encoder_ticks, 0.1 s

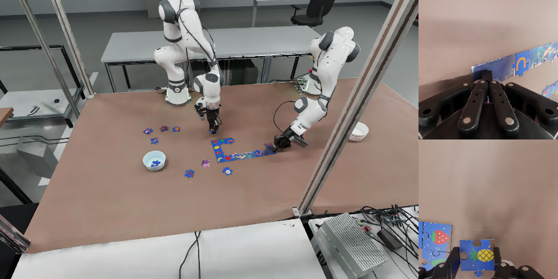R joints 16 12 10 -148 -1 161 102, 404 -327 47, 1 2 -100, -97 -25 -1, 44. L joints -20 56 -22 -87 -29 157 -6, 587 7 16, 1 -57 -82, 1 -82 57, 0. Camera 1492 -486 987, -73 9 -68, 12 99 0
2225,2179,2156,363,2035,3876,3206,44,1818,2684,1798,1058,1718,3833,1983,0

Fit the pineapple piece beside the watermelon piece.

2278,2248,2139,460,2001,3839,3310,33,1815,2692,1800,1065,1720,3833,1981,0
